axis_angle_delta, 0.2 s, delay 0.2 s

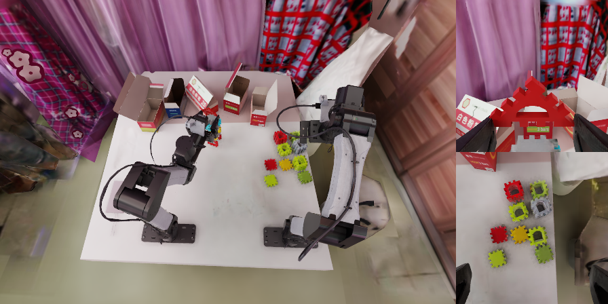R 278 -272 294, 44 1 -90, 2 -100 0, 98. L 397 92 217, 93 -34 12, -34 -94 1, 65. Camera -140 3 944, 47 1 -88, 4 -100 0

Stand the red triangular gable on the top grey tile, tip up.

right position: 0.0 0.0 0.0; gripper: 9.8
left position: 0.7 -0.3 -0.8; rotation: 0.69 0.61 0.39 1.3; gripper: 6.1
